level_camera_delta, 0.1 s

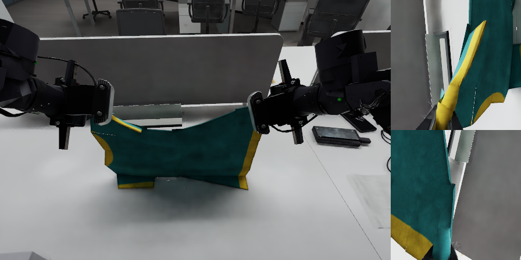R 160 290 385, -42 62 66, -25 -78 57, 12. L -217 288 362, 35 72 60, -6 65 -75, 12. Camera 621, 0 69 72, 100 0 0

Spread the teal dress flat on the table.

R496510526498498501488 L501509525495503497488
